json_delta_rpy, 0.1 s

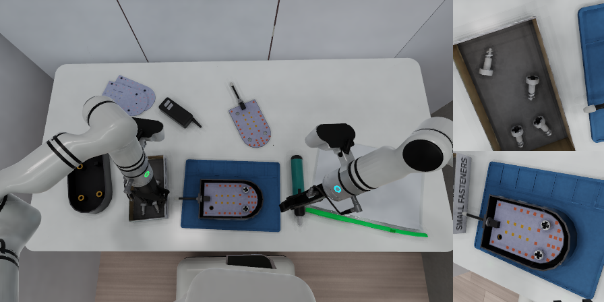R 232 -122 162, -18 46 -87, 24 -84 -49, 22. L 242 206 103, -31 0 -95, -17 -98 6, 21. Camera 157 -2 852, 28 4 -96, 2 -100 -3

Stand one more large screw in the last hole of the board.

{"left": {"position": {"x": 0.9, "y": 6.4, "z": -1.6}, "rotation": {"roll": 2.8, "pitch": -0.3, "yaw": 2.3}, "grip": 0.33}}
